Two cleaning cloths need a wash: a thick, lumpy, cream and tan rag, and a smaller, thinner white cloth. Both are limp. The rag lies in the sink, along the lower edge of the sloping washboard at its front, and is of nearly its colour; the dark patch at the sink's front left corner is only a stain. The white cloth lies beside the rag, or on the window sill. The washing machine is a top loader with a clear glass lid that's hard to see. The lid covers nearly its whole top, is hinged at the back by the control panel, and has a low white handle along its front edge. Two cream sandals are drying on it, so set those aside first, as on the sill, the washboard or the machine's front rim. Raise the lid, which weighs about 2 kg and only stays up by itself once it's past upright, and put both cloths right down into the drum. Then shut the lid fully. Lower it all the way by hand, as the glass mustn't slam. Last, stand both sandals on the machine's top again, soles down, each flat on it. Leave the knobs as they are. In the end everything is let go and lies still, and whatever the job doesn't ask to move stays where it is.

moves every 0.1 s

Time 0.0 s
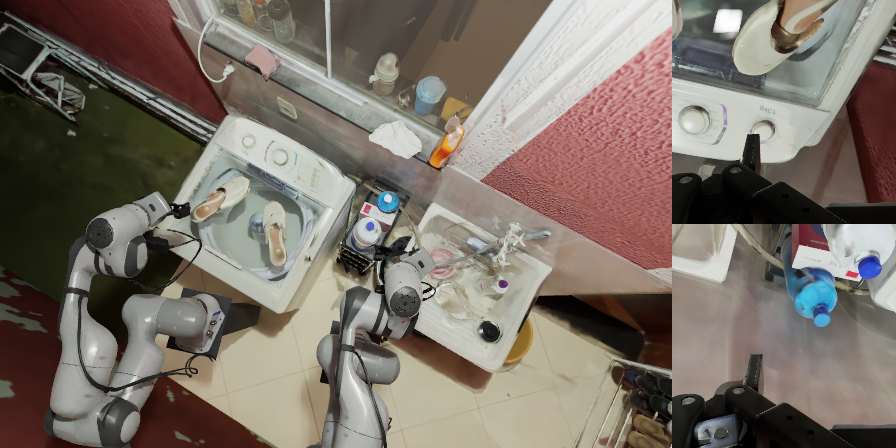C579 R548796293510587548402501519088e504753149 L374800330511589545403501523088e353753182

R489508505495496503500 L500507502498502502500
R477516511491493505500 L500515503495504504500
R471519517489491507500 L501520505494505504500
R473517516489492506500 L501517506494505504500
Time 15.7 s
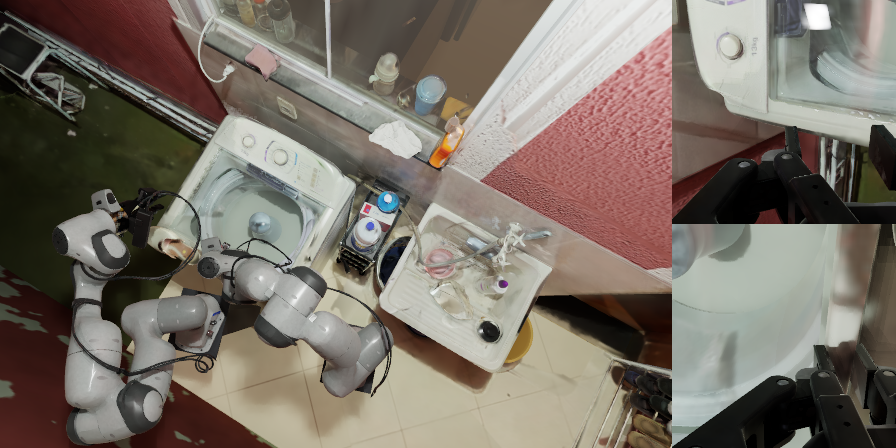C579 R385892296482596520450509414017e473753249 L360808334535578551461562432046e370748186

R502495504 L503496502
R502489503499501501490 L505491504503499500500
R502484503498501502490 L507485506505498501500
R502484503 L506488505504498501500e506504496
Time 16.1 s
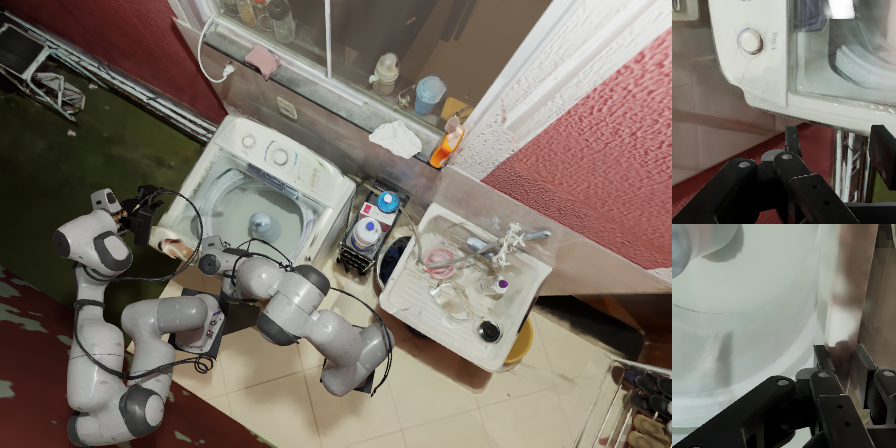C579 R384890296481596518449505414017e475752250 L363803336534576556461565435046e370749184

R502489503 L502499501e506500500
R502494504 L497504500
R502495504 L498502500
R502495504
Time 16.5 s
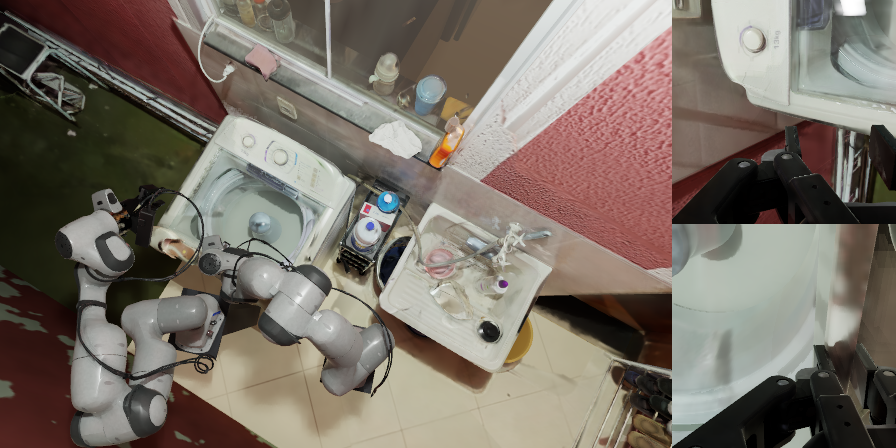C579 R384889296480596517449505414017e476751250 L363803336533576556462565435046e371750184

R502495504
R502495504
R502495504
R501485501498500501490
R500475499496500502490
R500463500493499504490
R501459501492499505490
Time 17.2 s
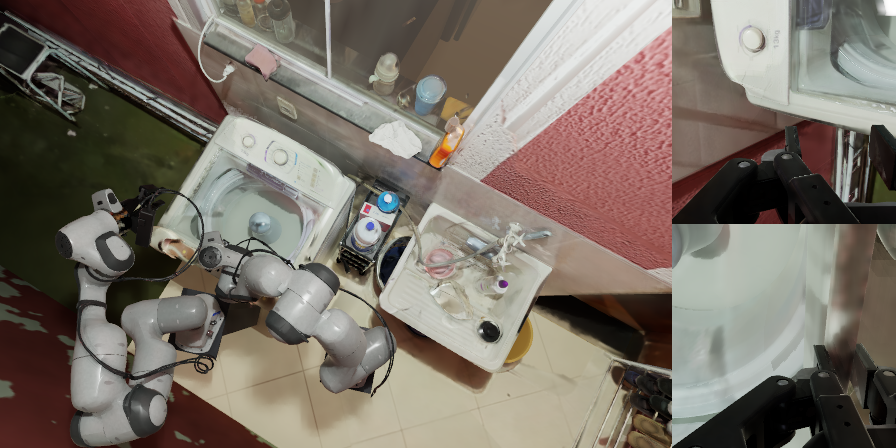C579 R384881296476597510449497414017e482748251 L363803336533576556462565435046e371750184

R501458502491499505490
R502460503491500505490
R503460505492500505490
R503460506492500506490
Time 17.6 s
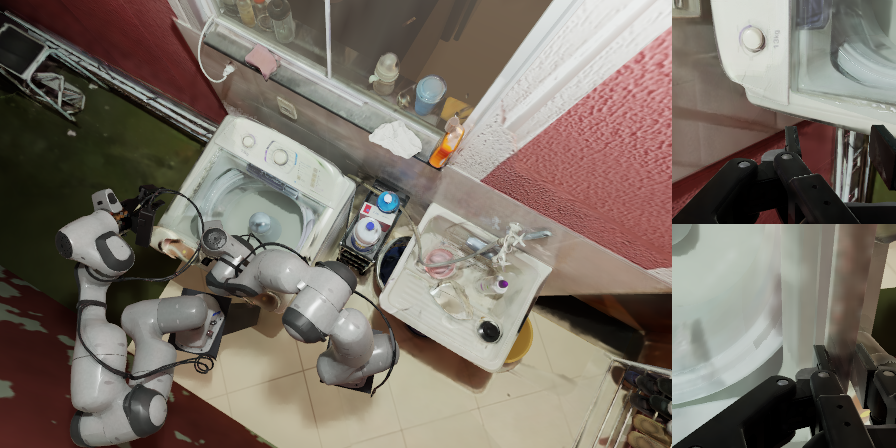C579 R385866297469595498450482415017e493744252 L362803336533576556462565435046e372750184

R504460507492499506490
R505461508491499505490 Le506498502
R505462510491499505490 Le506498503
R506462511492500505490
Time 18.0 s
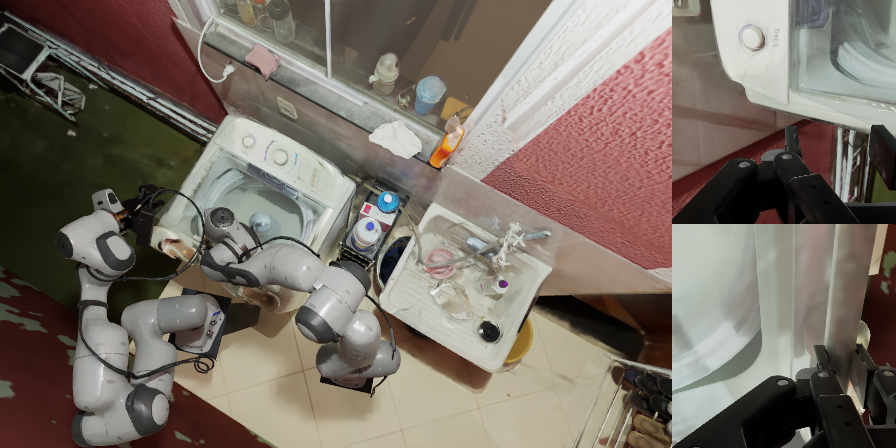C579 R387853300462592486452467419017e501741252 L362803336532576557462565435046e373749184

R507462512492500506490
R507463513492500506490
R508463514492500505490
R508464515492499505490
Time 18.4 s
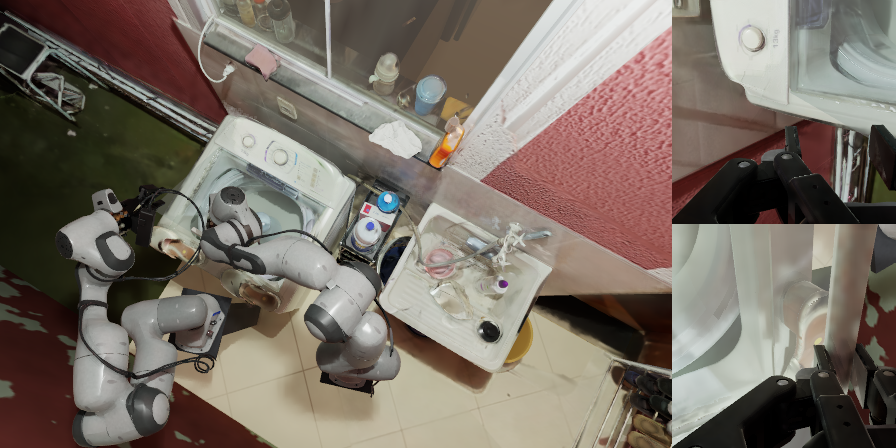C579 R390840305455586475454454424017e506740252 L362803336533576556462565435046e373749184

R509465516492499505490
R509466517491500506490
R510467518491500506490
R510468519491500506490 Le506498503
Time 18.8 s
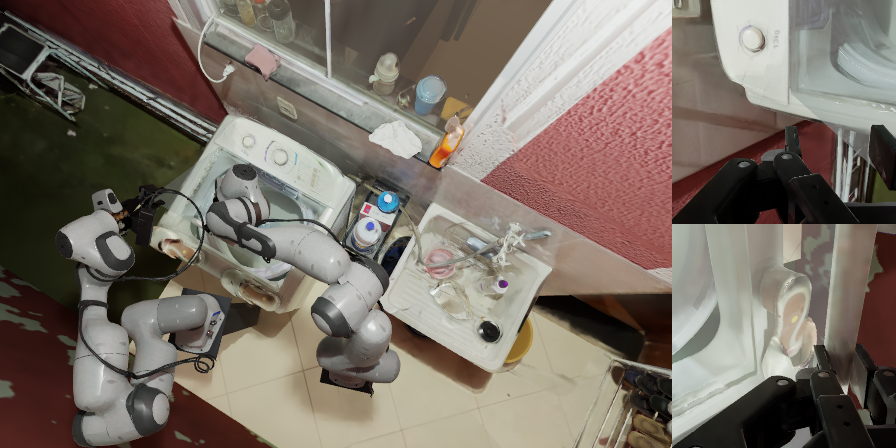C579 R394827311449579465458442430017e511742255 L363803336533576556462565435046e373749184

R511469520491499505490 Le507498503
R511470520492499505490
R512471522492500505490
R512471523492500506490
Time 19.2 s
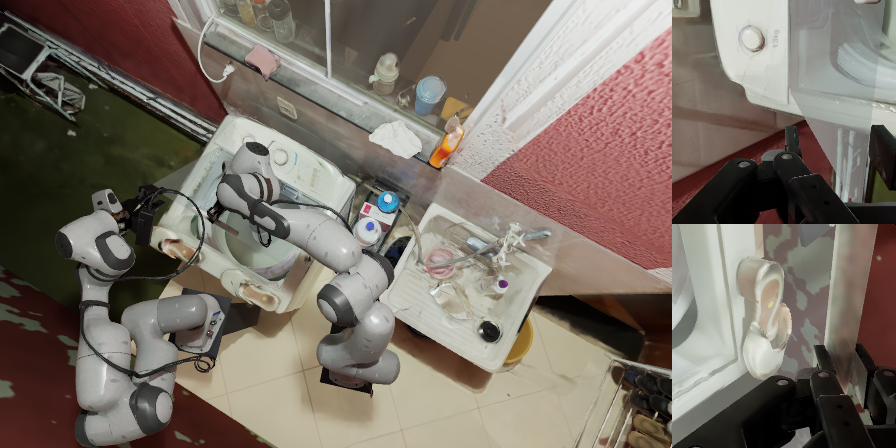C579 R398817319444570455463431438017e514746261 L362803336533576556461565435046e375749184

R512474521492500505490
R510478519493500504490
R507485513496500502490 L503506505
R505489509497500502490 L506513511
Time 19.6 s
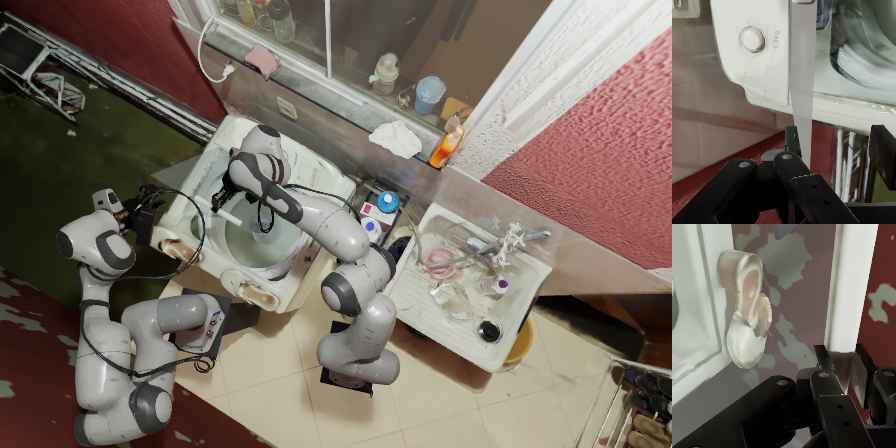C579 R402810325441562449467424444016e516750266 L363804337533576556462565434046e374748185

R502493505 L508518514
R501495503 L506516512
R500497501 L504511509e499490512
R500497501 L504509507e501492510
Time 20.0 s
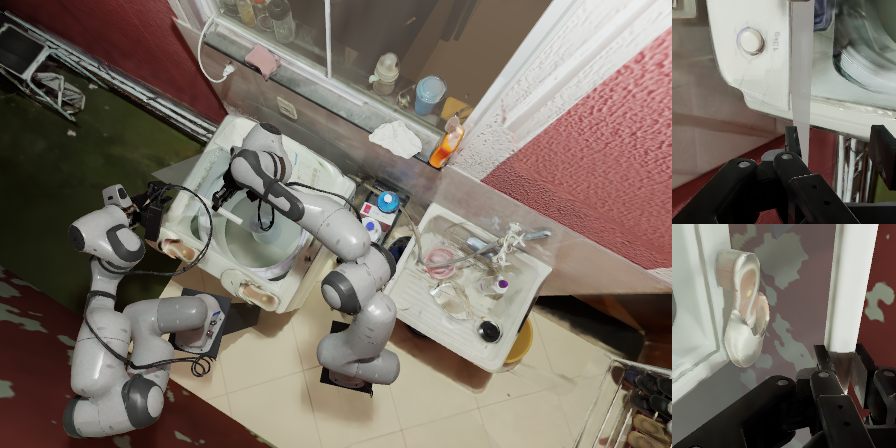C579 R402809326440562449468423445016e516751267 L366810341533576556462565435046e371744191

R500497501 L503506505
R500497501 L501505503
R500497501 L502505503
R500497501 L502507504
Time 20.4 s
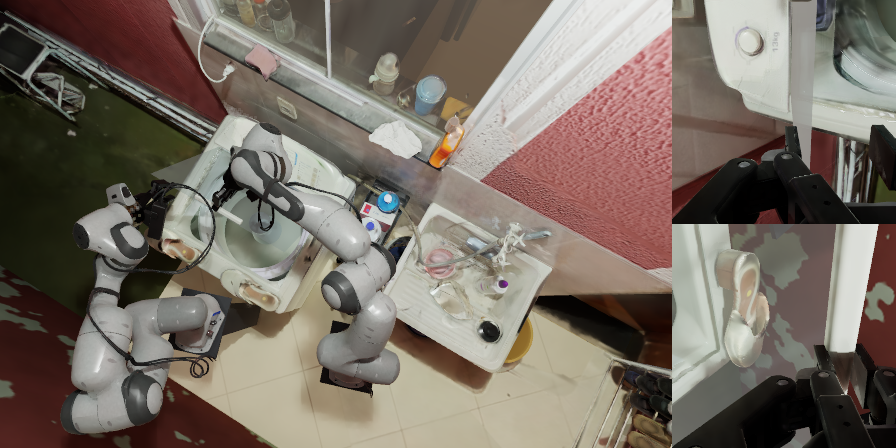C579 R402809326440562449468423445016e516751267 L367813343533576556462565434046e371742193

R500497501 L502506505
R500497501 L502503503
R500497501 L501502502
R500497501 L501502502e504497504
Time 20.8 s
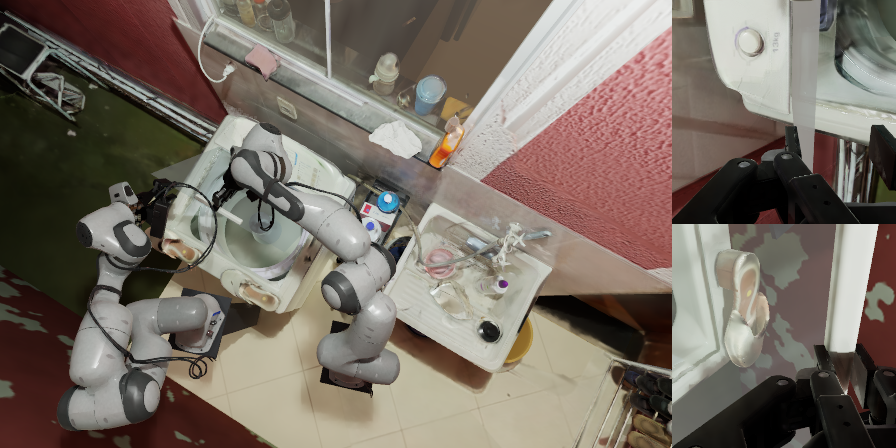C579 R402809326440562449468423445016e516751267 L367814344533576556462565435046e370740195

R500497501 L500502502500500500460e506497504
R500497501 L500501501500500500460
R500497501 L499500500500500500460
R500497501 L500500499500500500467
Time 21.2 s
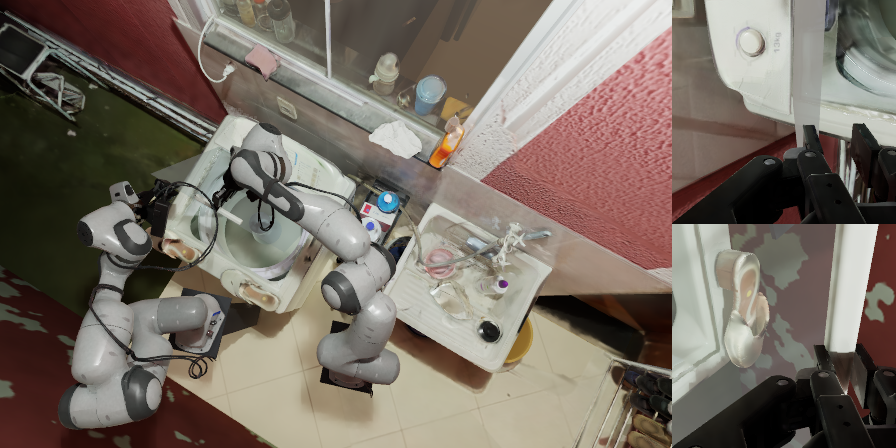C579 R402810326440562449468423445016e516751267 L368814345533576556462565435023e371740196

R500497501 L499501498500500500476
R500496502 L499502498500500501479
R500496502 L499502498500500501479
R500496502 L499502498500500501479
R500496502 L499501498
R500496502 L499501498
R500496502 L499501498
R500496502 L499501498
R501496502501500500529 L499502498
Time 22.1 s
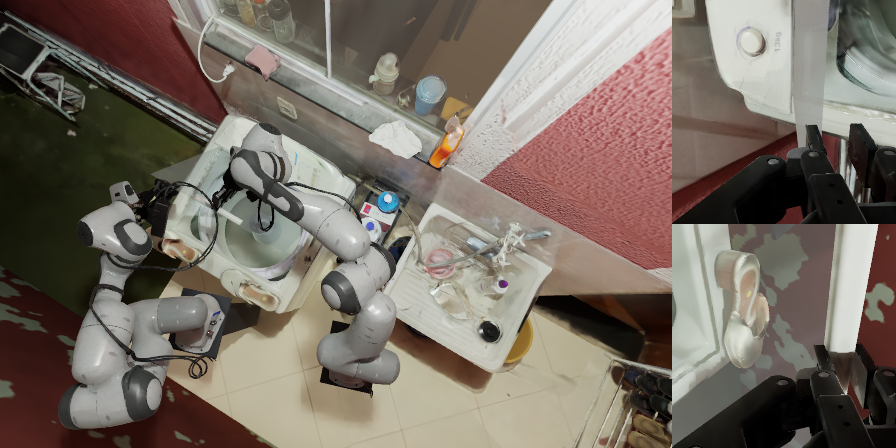C579 R402810326440562449468423445016e516751267 L368814345533576556462565435022e371740196

R501496502501500500529 L499502498
R501496502501500500529 L499502498
R500500497499500500520 L501499501
R500500500500500500511 L502496503
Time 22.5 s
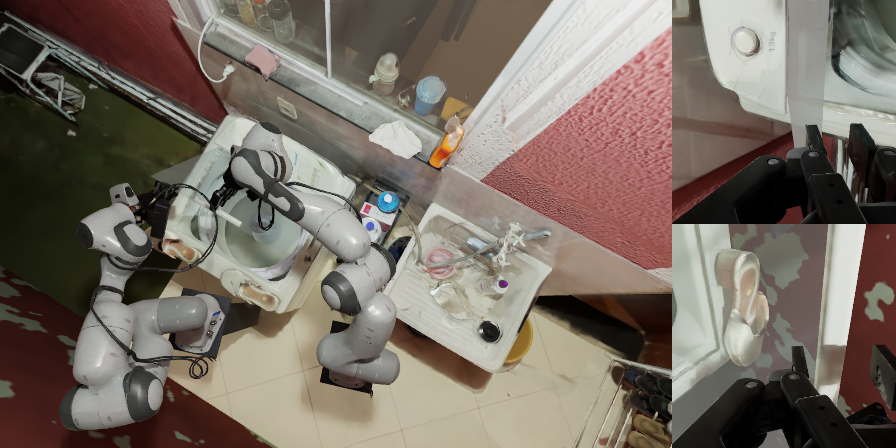C579 R403808326440562449468423445044e516751266 L367815344533576556462565434022e372740195

R503496504 L502496503
R517488504501499498500 L502496503
R529483503500499496500 L502496503
R532480502501499496500 L502496503e505498504
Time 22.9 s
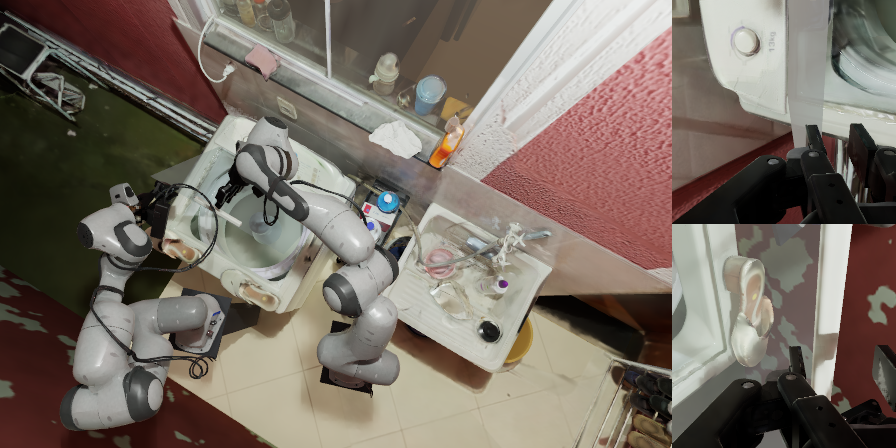C579 R410803328442564449466425444045e518749264 L367815344533576556462565434022e372740195

R532487497502498493500 L502496503e506498504
R532495492503497490500 L502496503
R534496490504497488500 L502496503
R534494490504497489500 L502496503
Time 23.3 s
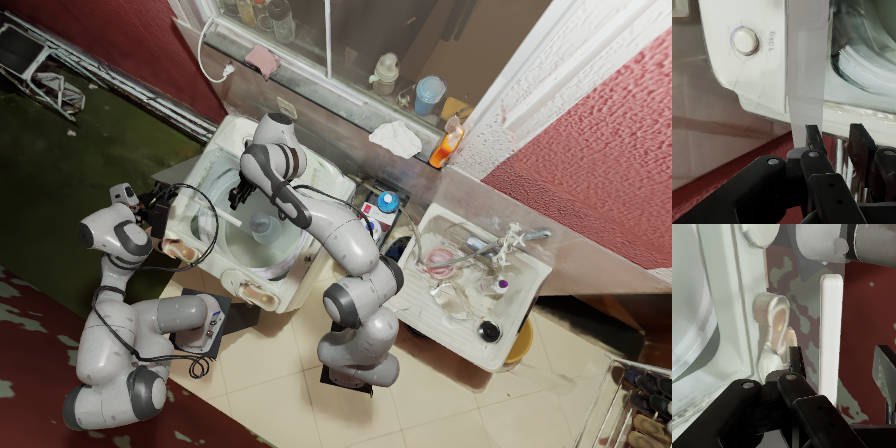C579 R424800326454574451458433439045e519743258 L367815344532576556462565434022e373740196

R535496490504496488500 L502496503
R535497491504496488500 L502496503
R535496491504496488500 L502496503
R536496490504497488500 L502496503
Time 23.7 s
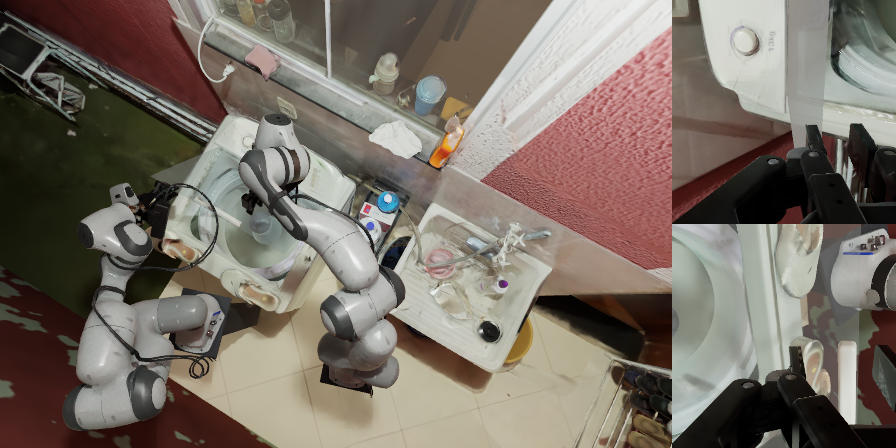C579 R438798322470583453450444433045e517738250 L367815344532576556462565434022e374740196

R536496490503497489500 L502496503
R535497491503496489500 L502496503e505498504
R535497491504496488500 L502496503e506498504
R535497491504497488500 L502496504
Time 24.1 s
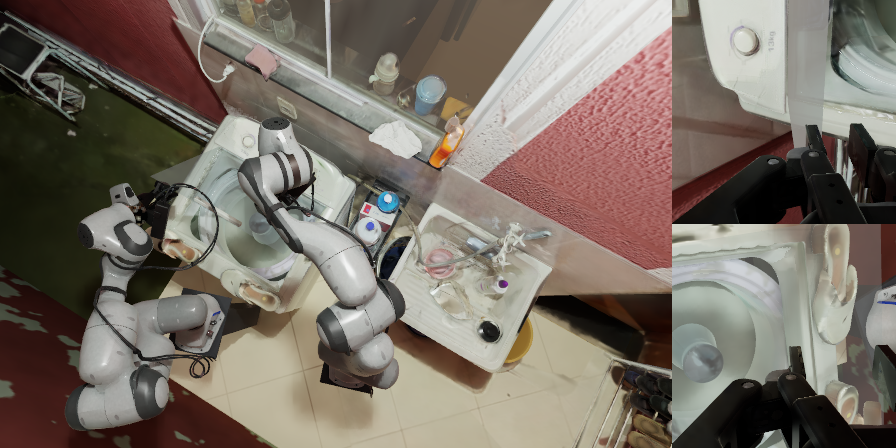C579 R453797318486589457445457428045e516734242 L367815344532576556462565434022e375740196

R535496489504497488500 L502496504
R536497490504496488500 L502496504
R535498491504496488500 L502496504
R535499490504496488500 L506490510498500501490
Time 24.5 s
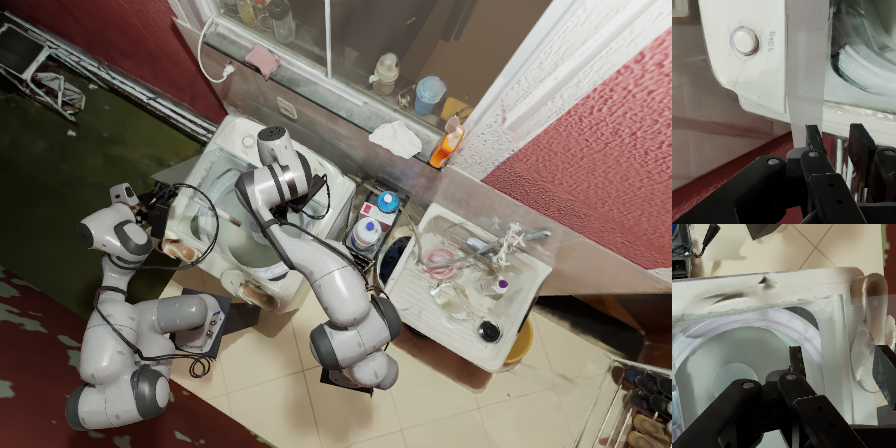C579 R467795315504592462442471424045e512730233 L367815344532576556461564434022e376739197

R536501489504496488500 L510483517495500502490
R536503489504497488500 L513479522493500504490
R535504489503498492540 L514479524492500504490
R534506490503498496540 L515479525492500504490
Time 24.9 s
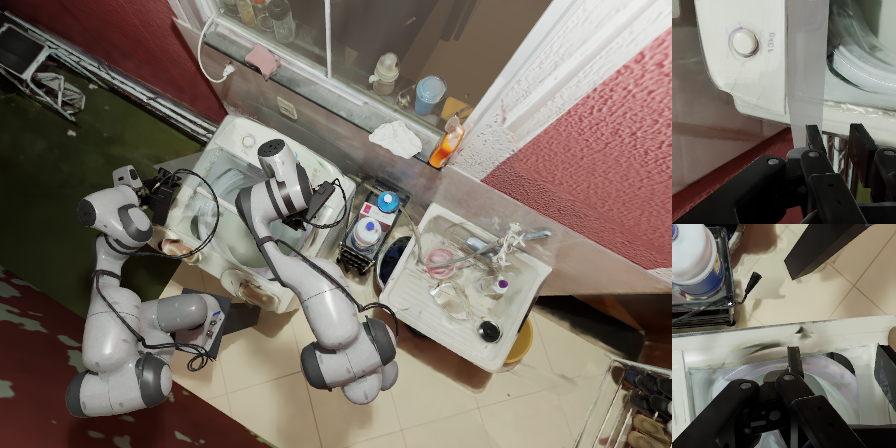C579 R482796310519592467442483420052e507728221 L371808351528583548458555428022e378735205

R534507490503498498540 L516479527492500505490
R532509489503498500531 L516480528492500505490
R531510487502499503522 L516482529492500505490
R532512488502500505514 L517482529492500505490
